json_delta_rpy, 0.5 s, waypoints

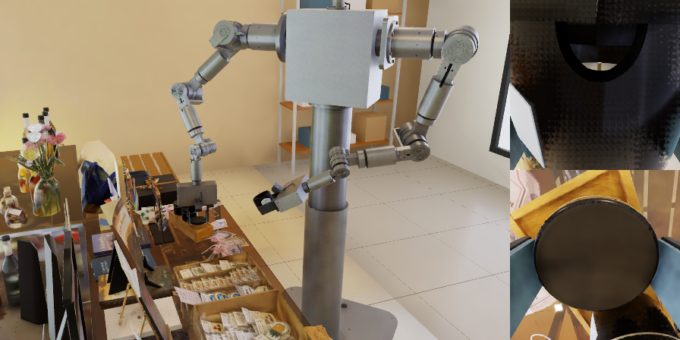R 137 -488 79, 0 0 -100, 63 -77 0, 64. L 253 -132 255, 16 -84 -52, -98 -19 1, 64. Base. Camera 1574 505 916, -84 -43 -34, -46 89 0

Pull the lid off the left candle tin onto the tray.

{"right": {"position": {"x": -2.0, "y": -1.9, "z": -11.3}, "rotation": {"roll": -0.1, "pitch": 0.0, "yaw": 0.0}, "grip": 0.71}, "left": {"position": {"x": -0.2, "y": 0.0, "z": -0.2}, "rotation": {"roll": -0.1, "pitch": 0.0, "yaw": 0.0}, "grip": 0.66}}
